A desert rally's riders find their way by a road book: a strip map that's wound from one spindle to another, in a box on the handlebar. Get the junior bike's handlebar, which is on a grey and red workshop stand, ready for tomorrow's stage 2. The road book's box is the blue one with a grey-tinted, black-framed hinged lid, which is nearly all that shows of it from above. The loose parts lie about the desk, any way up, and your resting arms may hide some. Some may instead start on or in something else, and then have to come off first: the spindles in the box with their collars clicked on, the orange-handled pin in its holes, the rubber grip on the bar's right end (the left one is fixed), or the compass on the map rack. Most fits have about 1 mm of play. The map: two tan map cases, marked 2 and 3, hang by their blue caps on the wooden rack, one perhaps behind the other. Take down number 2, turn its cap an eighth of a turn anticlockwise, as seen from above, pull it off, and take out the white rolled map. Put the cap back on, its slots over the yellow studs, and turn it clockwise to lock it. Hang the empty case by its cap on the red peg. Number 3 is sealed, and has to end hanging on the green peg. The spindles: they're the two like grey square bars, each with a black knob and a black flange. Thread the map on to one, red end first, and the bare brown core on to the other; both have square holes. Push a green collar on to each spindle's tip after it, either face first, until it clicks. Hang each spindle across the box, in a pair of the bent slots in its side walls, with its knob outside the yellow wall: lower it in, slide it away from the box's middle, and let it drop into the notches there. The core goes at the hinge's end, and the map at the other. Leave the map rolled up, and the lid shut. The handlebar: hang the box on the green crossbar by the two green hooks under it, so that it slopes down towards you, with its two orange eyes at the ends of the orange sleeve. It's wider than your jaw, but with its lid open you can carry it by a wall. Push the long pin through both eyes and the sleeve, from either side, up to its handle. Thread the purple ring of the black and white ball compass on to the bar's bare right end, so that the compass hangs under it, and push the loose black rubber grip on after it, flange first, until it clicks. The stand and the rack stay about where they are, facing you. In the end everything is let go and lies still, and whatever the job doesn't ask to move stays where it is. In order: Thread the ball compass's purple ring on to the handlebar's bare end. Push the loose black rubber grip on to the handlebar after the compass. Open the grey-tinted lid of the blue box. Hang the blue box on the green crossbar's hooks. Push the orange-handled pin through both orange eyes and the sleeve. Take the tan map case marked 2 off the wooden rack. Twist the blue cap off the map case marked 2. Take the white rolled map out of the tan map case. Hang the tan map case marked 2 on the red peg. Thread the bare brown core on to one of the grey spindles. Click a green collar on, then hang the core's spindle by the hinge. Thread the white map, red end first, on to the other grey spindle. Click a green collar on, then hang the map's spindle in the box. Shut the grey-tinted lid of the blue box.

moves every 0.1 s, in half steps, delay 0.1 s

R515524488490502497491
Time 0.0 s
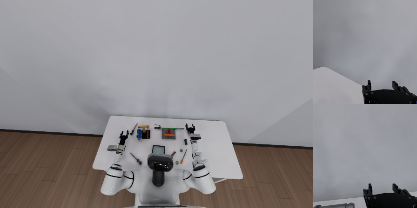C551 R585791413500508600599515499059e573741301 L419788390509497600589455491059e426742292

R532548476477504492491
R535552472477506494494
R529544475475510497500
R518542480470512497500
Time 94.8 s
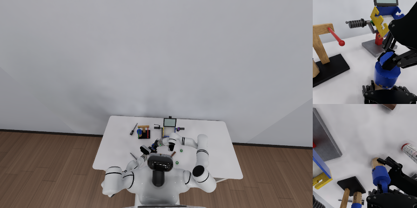C551 R489798358454586520461501408012e577714329 L492819358546561565582499443042e424744267

R502500500502534500490
R502500500500534500490
R500502498500520500490
hold
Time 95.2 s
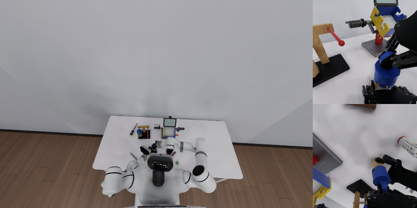C551 R489798359460586532441502420012e575721325 L492819358546561565582499443042e424744267

hold
hold
hold
R502500500500502500516
R500500500500500500516
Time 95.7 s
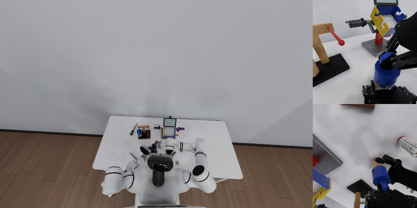C551 R489798359461586532439502421013e574722325 L492819358546561565582499443042e424744267

R500500500500498500512
hold
hold
hold
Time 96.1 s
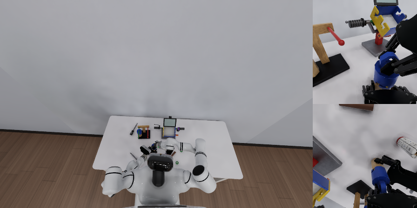C551 R489798358461586532440502420026e575721325 L492819358546561565582499443042e424744267

hold
R511472493
R522446482
R520454484
R519452492 L496492500500496502490
R520438496 L490484501498490504490
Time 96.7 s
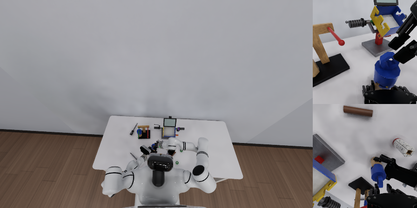C551 R492791356460586532440502420026e578719325 L492819358546561565582499443042e424744267

R518436500 L492482501498488502490
R530444501e526448515 L488484501498482504490
R542444499e537442510 L480488500499476506490
R539452504 L486490500498480504490
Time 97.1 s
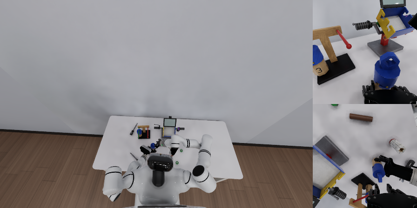C551 R497777355460586531440501420026e583710328 L489816358536563569588503452042e430744261

R551470503 L486492502498480500490e538500478
R566480499 L483492508498478500490e536500484
R574484498 L487494507500480502490
R544492499 L496496504500488500490
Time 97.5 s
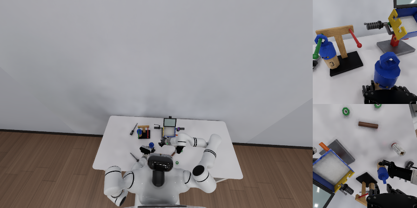C551 R507770355460586532440502420026e592703326 L485814360524564573594503467042e438744256

R516498500
hold
L504498500
L504498500
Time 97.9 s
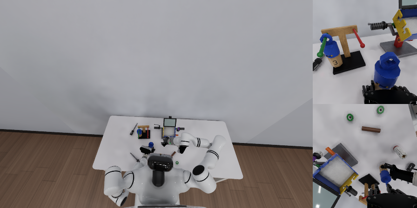C551 R511770356461586532439502420026e596701323 L484814360521565573595503470042e439744256

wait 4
R510512495492514499508 L499498508501490492490
R517526492484530500508 L496498517500480484490
R521532492482532498505 L496500519500478484490
R521534490482532498500 L496498519500478484490
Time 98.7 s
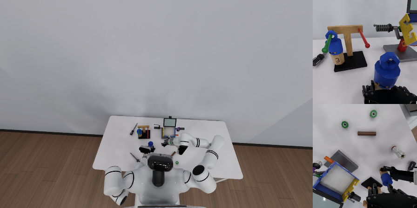C551 R514772355465588531429496430033e595703323 L484814362519563575598495480042e439745258

R523534489482532498500 L496498521502480486490
R521534490480532498500 L494498521500478484490e488506536
R523534489480534498500 L494498521500478484490
R521534490482532498500 L492496521502478484490
